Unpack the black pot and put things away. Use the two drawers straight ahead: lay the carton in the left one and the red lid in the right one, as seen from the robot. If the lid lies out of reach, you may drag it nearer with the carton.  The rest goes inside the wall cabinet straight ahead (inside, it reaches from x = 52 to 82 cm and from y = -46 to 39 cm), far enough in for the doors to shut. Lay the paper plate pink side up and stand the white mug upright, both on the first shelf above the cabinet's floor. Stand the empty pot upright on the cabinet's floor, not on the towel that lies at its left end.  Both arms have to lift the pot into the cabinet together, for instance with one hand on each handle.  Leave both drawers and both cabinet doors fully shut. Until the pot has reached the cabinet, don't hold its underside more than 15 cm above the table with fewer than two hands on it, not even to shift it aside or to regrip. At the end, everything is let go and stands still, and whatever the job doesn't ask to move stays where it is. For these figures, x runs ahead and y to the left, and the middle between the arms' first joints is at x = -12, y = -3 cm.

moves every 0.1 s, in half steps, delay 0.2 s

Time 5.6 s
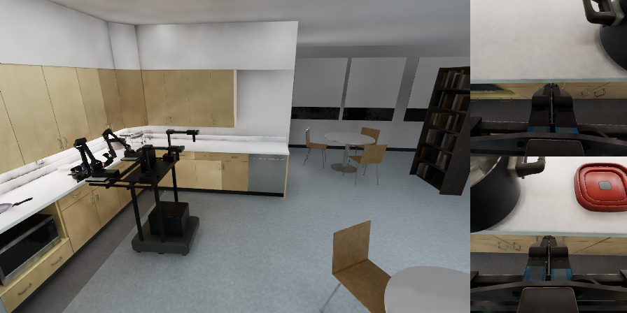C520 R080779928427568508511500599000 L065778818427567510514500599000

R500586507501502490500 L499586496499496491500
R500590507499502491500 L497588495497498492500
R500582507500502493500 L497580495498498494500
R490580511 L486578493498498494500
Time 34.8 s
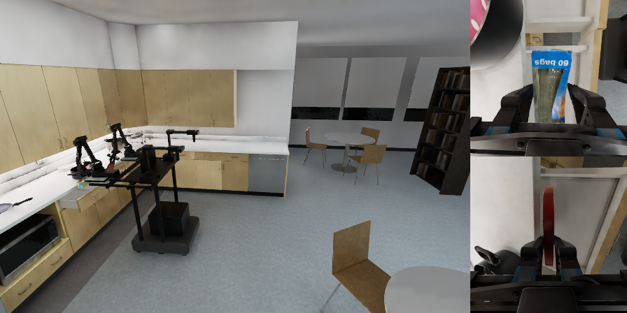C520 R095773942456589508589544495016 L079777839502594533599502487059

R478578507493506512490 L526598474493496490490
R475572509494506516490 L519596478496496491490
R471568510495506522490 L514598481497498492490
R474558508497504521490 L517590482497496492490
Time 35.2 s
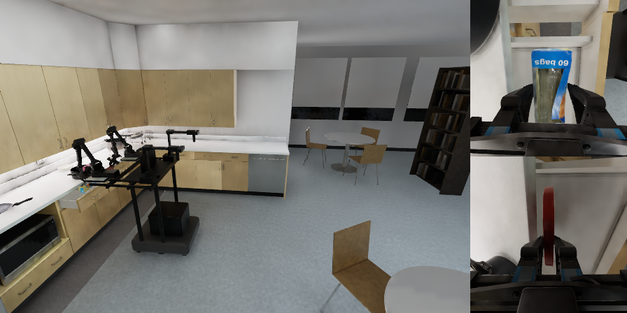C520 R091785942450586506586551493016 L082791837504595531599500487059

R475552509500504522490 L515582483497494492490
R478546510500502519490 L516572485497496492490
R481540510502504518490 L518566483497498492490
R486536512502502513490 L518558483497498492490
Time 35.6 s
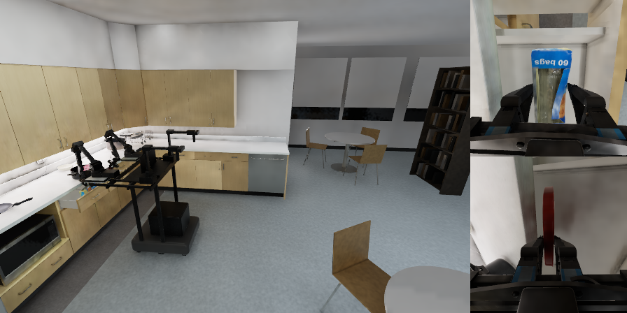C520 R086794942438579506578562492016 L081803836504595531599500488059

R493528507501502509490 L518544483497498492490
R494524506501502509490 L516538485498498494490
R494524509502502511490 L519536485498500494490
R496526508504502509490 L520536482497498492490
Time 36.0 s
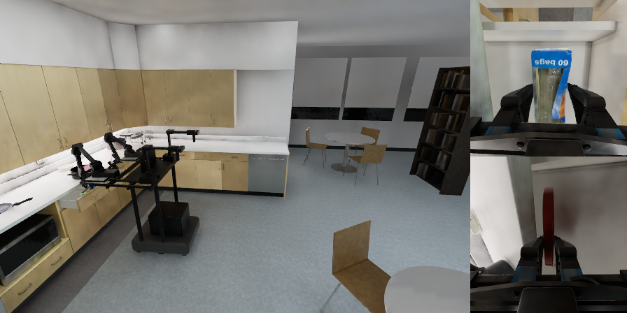C520 R083798943431573506572569491016 L081809837504595531599500488059

R496526508504502509490 L521536481497498492490
R497526507503502508490 L520536482497500492490
R496526505501500509490 L521536484498500494490
R498520504 L521530484498500494490
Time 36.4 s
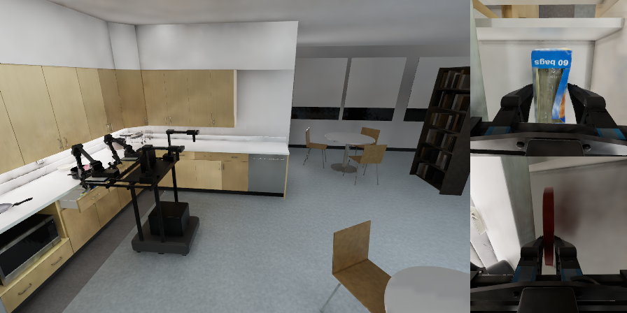C520 R081800943426567507567574491016 L081812837503595531599500489059

R504516507 L522526483497500492490
R506514506 L521522484497500492490
R507514507 L522522483497500492490
R507514507 L521522484497498492490
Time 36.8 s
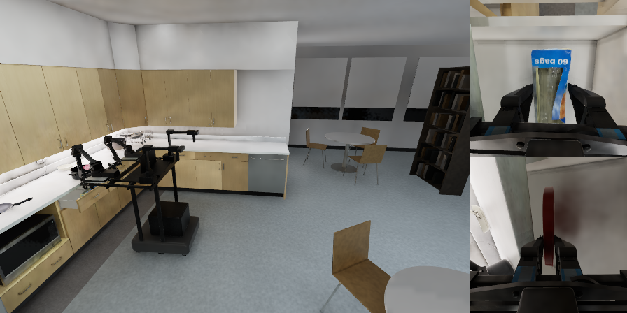C520 R080802943424564507564577492016 L081813837503595531599500488059

R506512506 L522522483497498492490
R506508506 L519516485498498494490
R504506502 L514510488
L507504493
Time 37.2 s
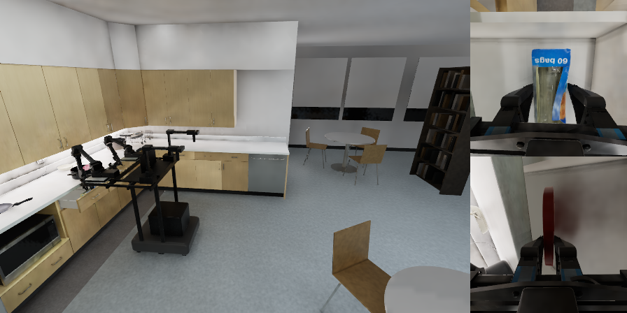C520 R080803943424565507564576492016 L082815836505595530599499488059

L508502497
L504500499
L504500499
L504500499
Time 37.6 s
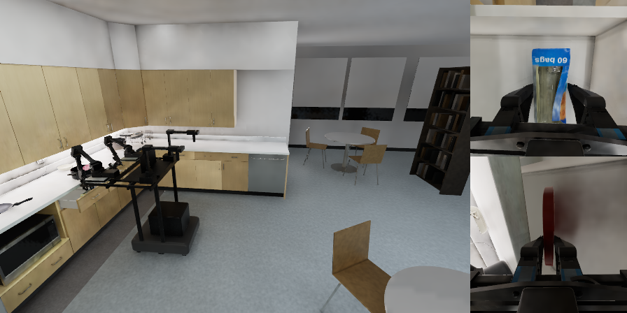C520 R081803943424565508564576492016 L082816835506595530599498489059

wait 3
R507520500500500486535 L502500499500500500518
R518542498497500471535 L504500499500500500518
R519554497495500460528 L504500499500500500516
R516554492493498457508
R512546492494500458500 L497472492498504497500
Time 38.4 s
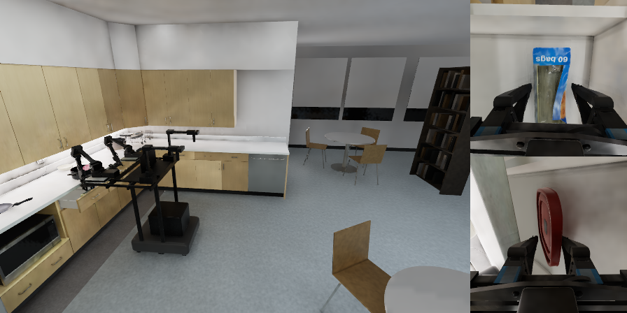C520 R084809944432573508573568491046 L083816835506595530599497490074

R510540493494500461500 L495444482494506494500
R514510493495500470500 L485422477490508499500
R523480495496500479500 L481418474488508503500
R522444493498498489500 L486434478486502504500
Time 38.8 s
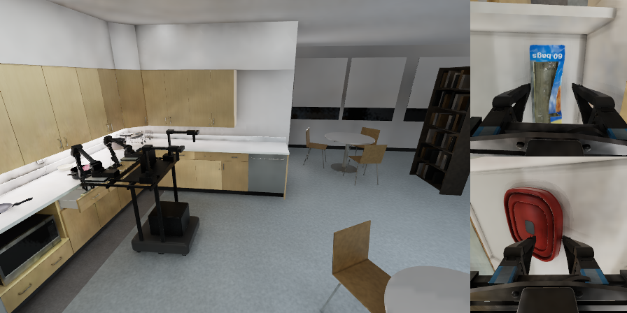C520 R089818943454589505588546490050 L085811832510596527599493490075

R529426490501496494500 L490452481484494505500
R528424491502494499500 L493466486484492505500
R527438487506480498500 L494472487484482508500
R527450482509468496500 L499474491483474511500
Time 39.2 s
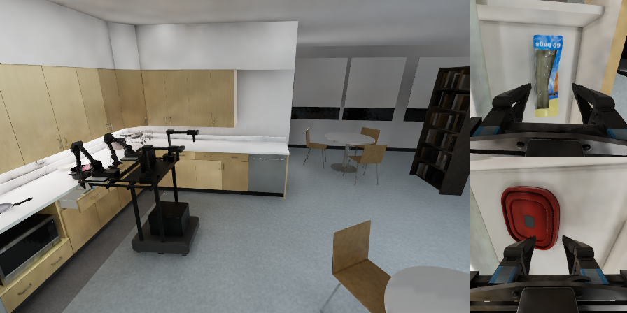C520 R093811942460592504591540491050 L084802827510598519599491494075

R521460481512462497500 L501474490486468512500
R517466479512458497500 L501474490490466514500
R519470478514456496500 L500476488493462514500
R518472476514456496500 L500476488495462515500
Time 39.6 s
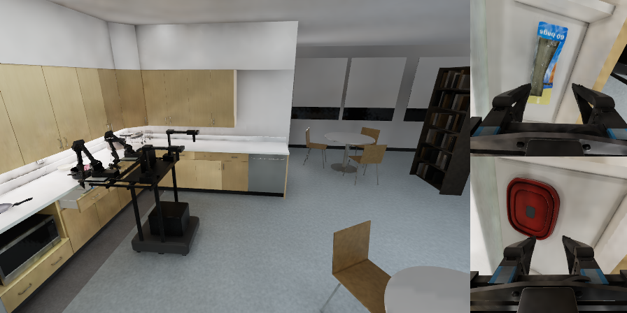C520 R097803941461592502592538510050 L086798824505599510599494514075

R518472476514458496500 L499476491500462514500
R519472478511458495500 L499476491502460513500
R519472478513458494500 L501478490502458513500
R520472480513458494500 L501476490502456513500
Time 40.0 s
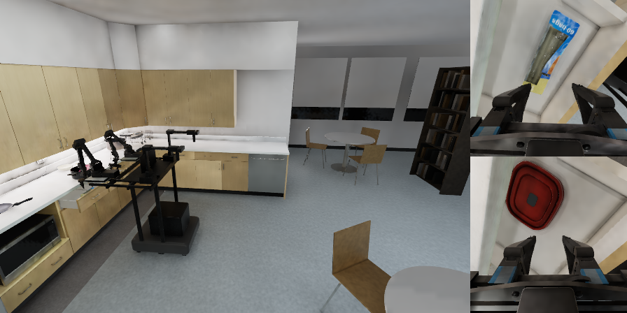C520 R100800938463593500586534538050 L088796821498600506592500539075

R519472478514458496500 L501476490503456512500
R521474477514458496500 L501476490504456514500
R519474478512458497500 L501478490506456513500
R521472477511458495500 L501478490507458514500
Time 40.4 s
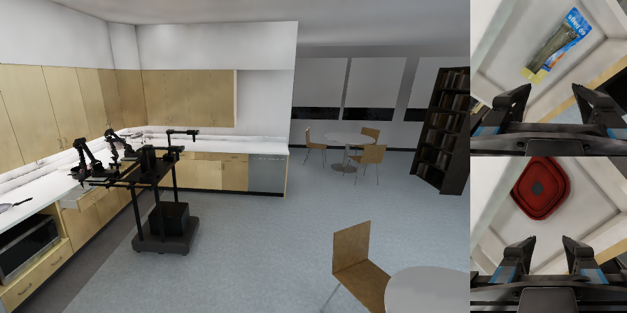C520 R103796935466594499574527562050 L090793818491600504578504563075

R522472479513458494500 L501478490507462514500
R521474477513458494500 L501480490509462513500
R522474476514458496500 L501480490512460511500
R523474477514458496500 L501480490514460510500
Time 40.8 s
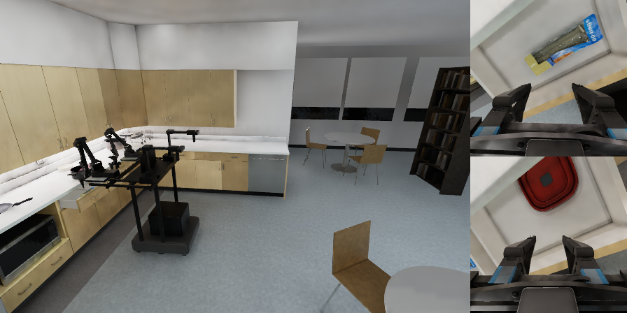C520 R106793933469595498555519581050 L092790815485599504557506582075

R516482485508474497500 L495484496510476508500
R516484487507476496500 L496488493509478506500
R516484487507476496500 L496488493511476505500
R515482486508474497500 L497488492511474505500
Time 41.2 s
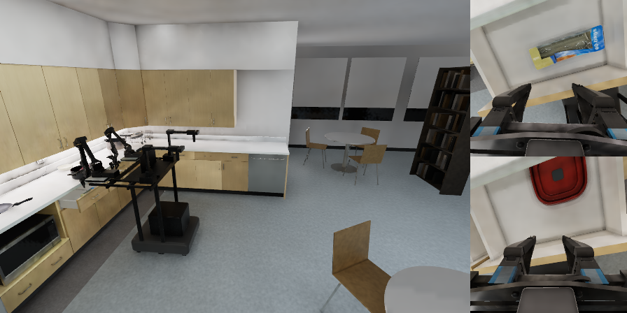C520 R108790930471596499536512593050 L094788814481598506538502592075

R511486488506484498500 L492490496508484504500
R512488490505484497500 L493492497508486504500
R514486488505482497500 L493490497509482503500
R514484488505478497500 L493490497512478504500
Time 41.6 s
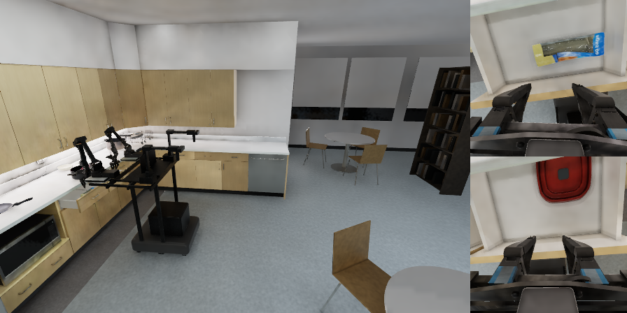C520 R110788929473596499524507597050 L094787812479598508526498597075

R514486488505480497500 L493490497511480502500
R511490491503488498500 L493494497507490503500
R507494493 L491494501503496505500
R504494495 L491496501
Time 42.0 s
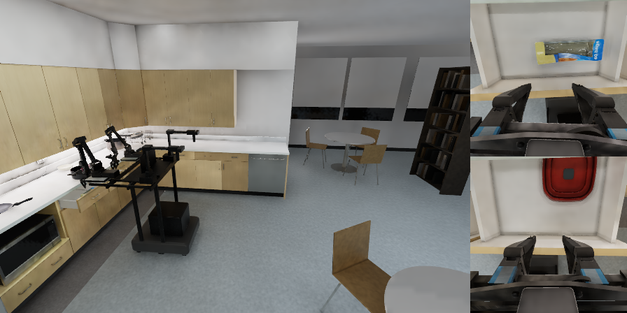C520 R111786928474597499512504599050 L095786812479597510515493599075

R507496496 L492496503
R505496497 L492496503
R505496497 L494496502
R503496498 L497498502
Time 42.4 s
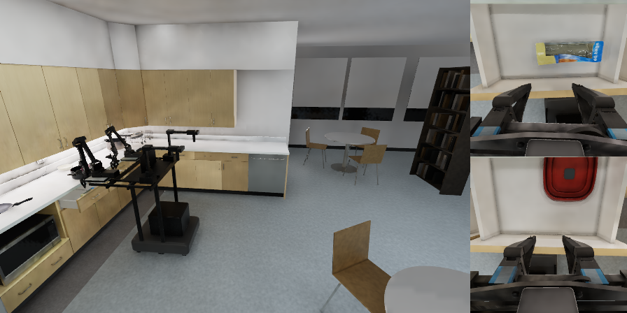C520 R111786928475597500512503599050 L094785811478597511514492599075

R502496499
hold
hold
hold
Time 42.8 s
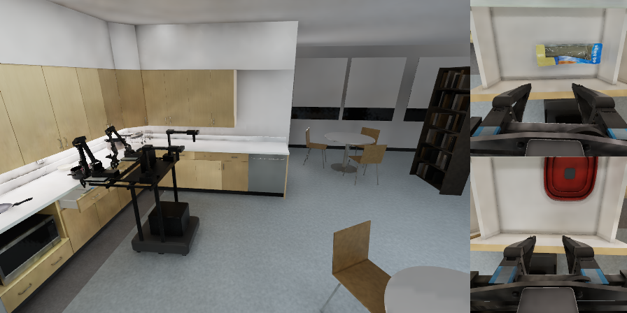C520 R111785928475597500511503599050 L094785812476597511513492599075

hold
R530508495500500486486 L530506495493500486460
R559514492502502470486 L560512489487500473460
R554512491501502473491 L558512493489500476473
R561514494501502468500 L561512494489500472492
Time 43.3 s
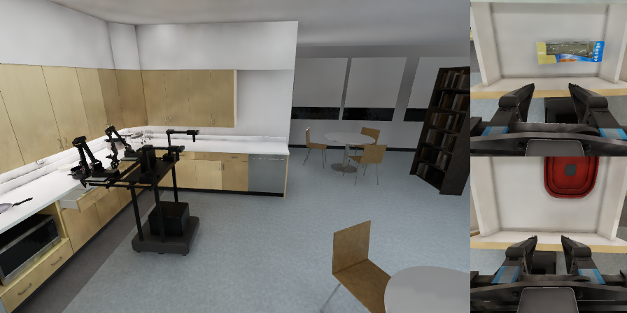C520 R114786927479598500511503599041 L096786811481598509512494599053

R572518493501502461500 L573516490485498467500
R554514495502502470500 L558514490487498473500
R555518493502500467500 L558520493485498474500
R561524491505500463500 L564526492482498469500
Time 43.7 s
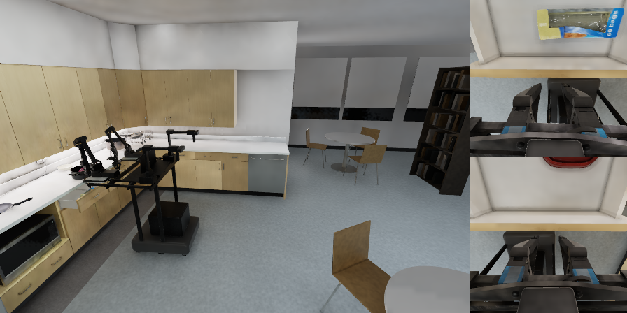C520 R125787926499600501512500599036 L107787809498600501511499599036

R555548493504498466500 L553550496483500470500
R537570495502498474500 L533570500484504479500
R527582497504498481500 L521584498487506484500
R516588499503498486500 L514586500492504491500
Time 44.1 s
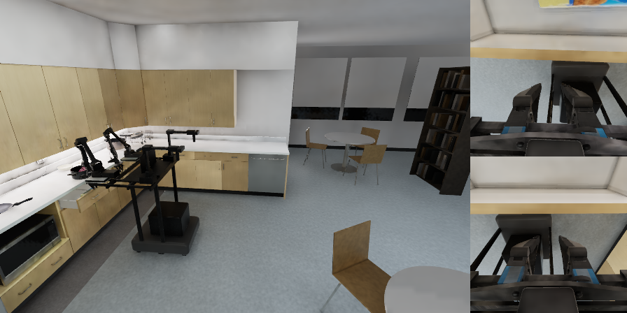C520 R135792925518598503511495599036 L117793808515599493511506599036

R511590498502498492500 L508586502494504494500
R506592498501500494500 L506586501495502496500
R504566499 L503564501
R481558503501500504500 L479554504503500508500
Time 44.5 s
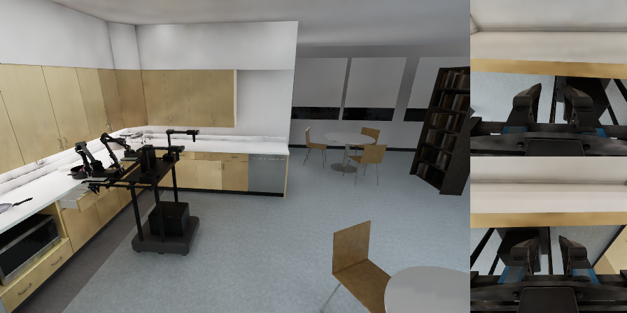C520 R138806924525597504510493599036 L120807807520597488514510599036

R457556507497502514500 L452552510509498518500
R454550506497502514500 L452544510509498518500
R436532508497502524500 L431528512512498521500
R418516511496498531500 L421514514512502526500
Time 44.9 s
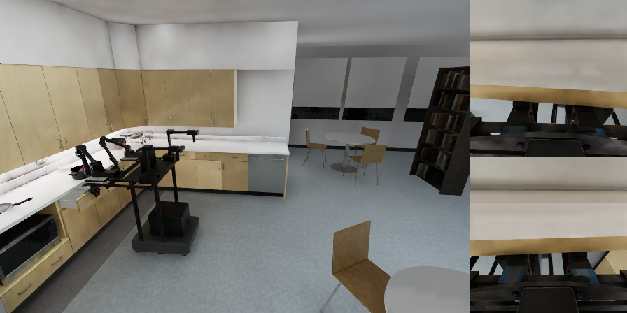C520 R135815925523597504510493599036 L117816808516598489515509599036

R415510513498498533500 L416508514513500527500
R403506513498500533500 L406504517513498530500
R396504513500500536500 L397502518512496533500
R385502514499500539500 L389502520511496536500
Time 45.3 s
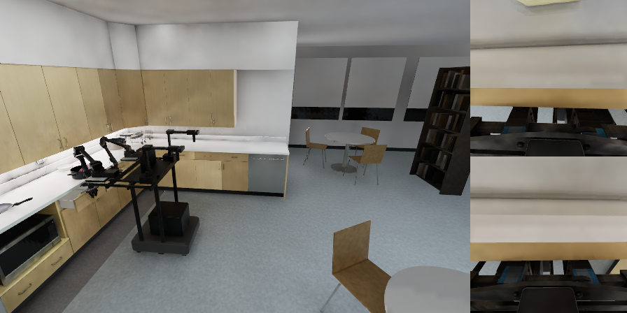C520 R126819926510600502511497599036 L107819809504600495517505599036

R378498515500500540500 L386498523511496536500
R376496515502502539500 L387498521510494534500
R376496515502502539500 L387496521509494532500
R400494511501502531500 L411496518508494526500
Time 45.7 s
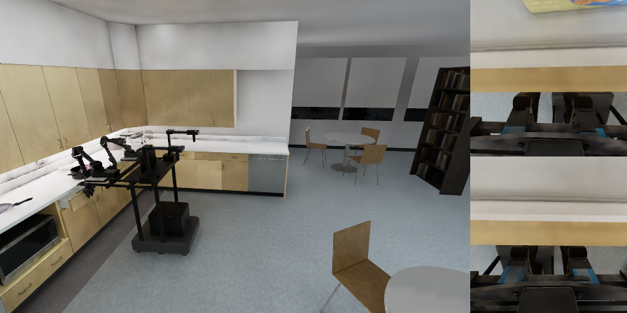C520 R112820928493600502511499599036 L094820811488599499515502599036

R402494512503500529500 L410496516506494527500
R399494514504498531500 L406496514504496528500
R384494516504500538500 L394498517506494532500
R405494512504500531500 L413498514505494526500
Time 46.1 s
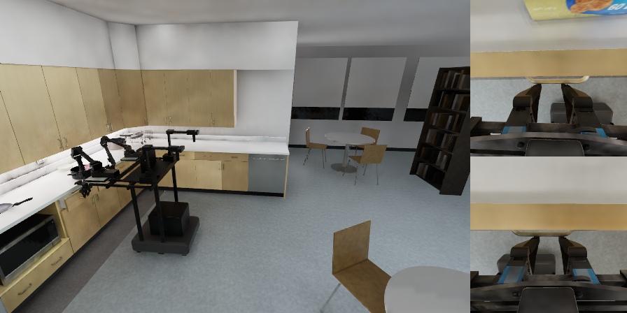C520 R100820929478598503512500599036 L081820813474597502514502599036

R412498515503500527500 L416498514505496523500
R409500514504500524500 L415498513504496521500
R427500512502500518500 L432498509504496517500
R432498513503500515500 L433496508503496515500
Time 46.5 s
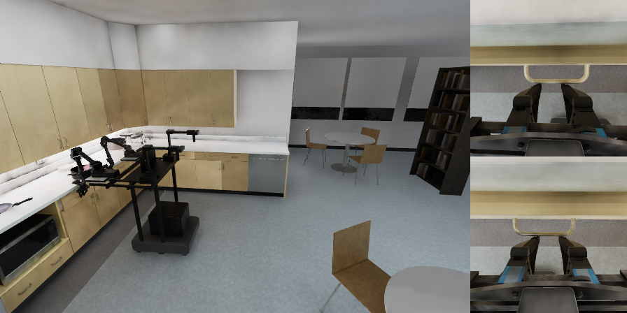C520 R086820930464593504512500599036 L069820815463593503513502599036

R438500512502500511500 L436496508502498511500
R450500511501500509500 L448496505503496508500
R465498509501500509500 L461494502503496508500
R503460505501500509500 L501458497503496508500
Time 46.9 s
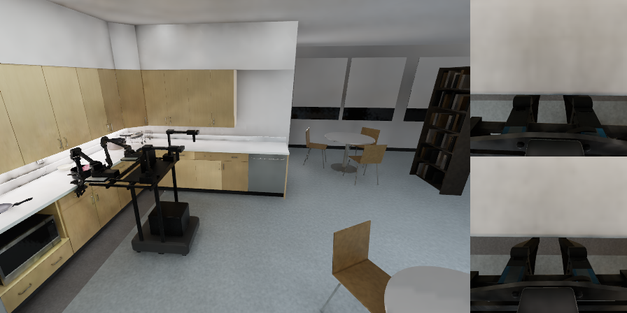C520 R078820931459591505512500599036 L061820816458591504513502599036

R529422500502500511500 L527420494504496509500
R538386499503498515500 L536386496504500514500
R531372496502496518500 L536374500504504517500
R514366496502494525500 L518368505505508523500
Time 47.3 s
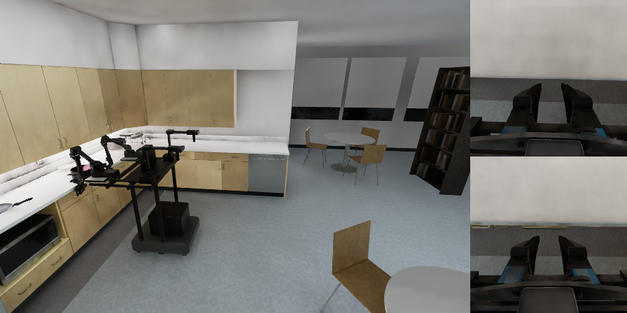C520 R080813932456589505511500599036 L063813814455589503511502599036

R499364498501490528500 L502366506508510526500
R488362500502488532500 L490364507508510531500
R483362504502488532500 L486364507508510531500
R482364505502490532500 L484364508508512531500
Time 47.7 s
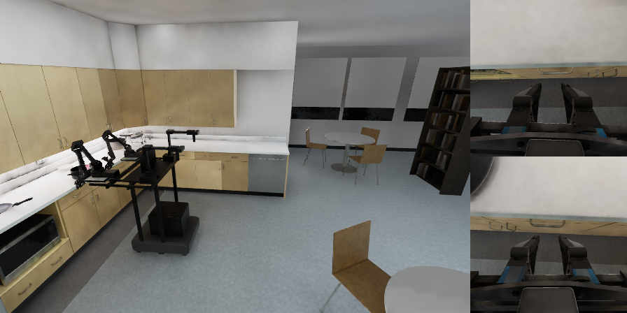C520 R083791931444583503507501600036 L067790814444582508515501599036

R477364501502488532500 L483366507507512529500
R476366497502488532500 L478368507508514531500
R476368492500488533500 L477368505510514529500
R473370484500486533500 L474368505510514529500
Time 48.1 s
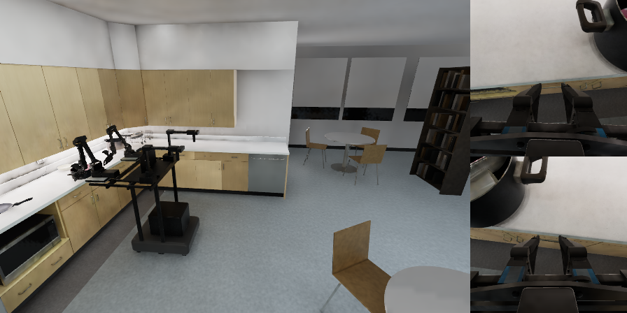C520 R080768930430571499500501600036 L064767816431571516523500597036

R468370485498486533500 L473370506511514531500
R467374479498486533500 L468370506511514531500
R464374478498486533500 L468372506511514531500
R461376473498486533500 L465372509511516531500
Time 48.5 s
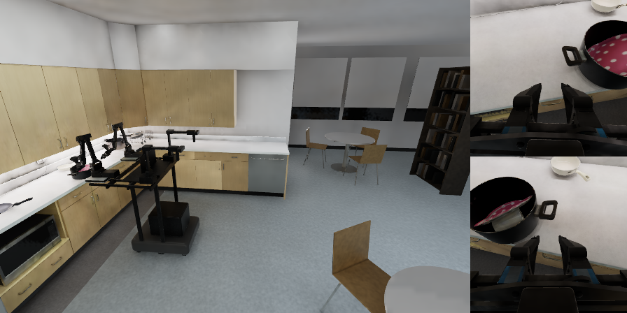C520 R076745927418556491490501599036 L060744817421556527532499595036

R455372472499486534500 L465372509511516531500
R465412483499490524500 L470414505507510522500
R474452493499496513500 L476452504503504512500
R483480499 L483482504
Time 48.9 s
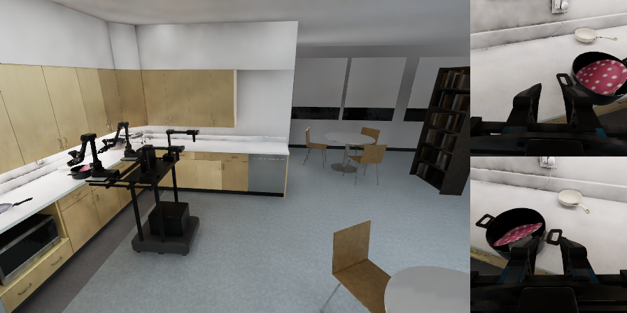C520 R071726922410541484482500598036 L056724819416540537540499592036

R482486502 L484486501
R482488502 L484486501
R482486502 L484488501
R487492502 L488492500
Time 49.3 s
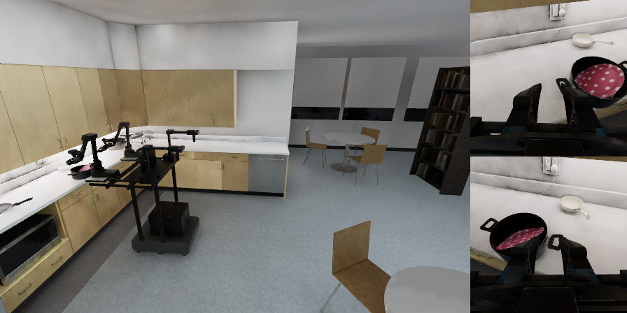C520 R070723922409539482481499598036 L056722819416538539542500591036

R494498502 L493498500
R497502499
hold
hold
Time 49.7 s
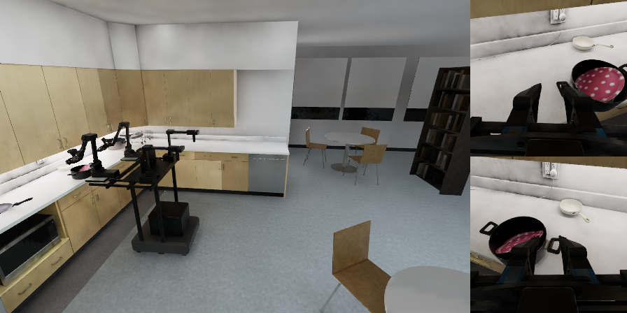C520 R068722922409537482481499598036 L054720819415536539541500591036

hold
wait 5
R469470482512500504500 L476470525492500505500
R440440463525500505500 L452440551484502508500
R422418446526500502500 L441418577483504507500
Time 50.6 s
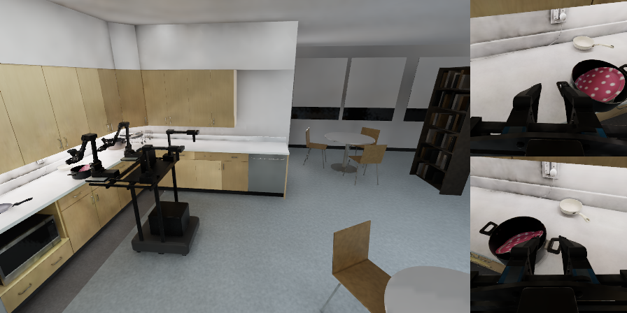C520 R067721922409537483481499598036 L053720819415536537540500592036

R419406443519502500500 L441410584488504503500
R417406447507502496500 L441408584496504498500
R416402445498498494500 L440408583501508494500
R416406445492492491500 L439412586503512491500
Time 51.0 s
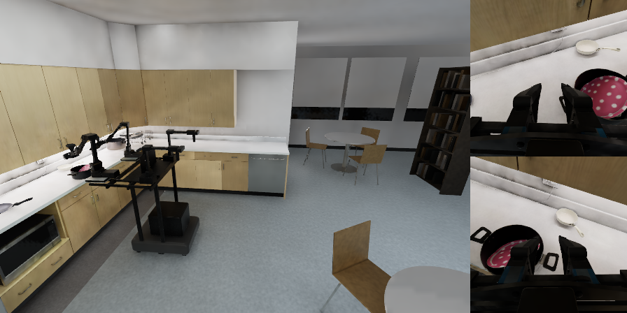C520 R054709913409539488480483597036 L042708829414537534541511591036

R417408442487488492500 L439410586505516489500
R417408442489484490500 L440410587505518489500
R417408442489482490500 L440408587504520492500
R418408444487476494500 L442410586505524497500
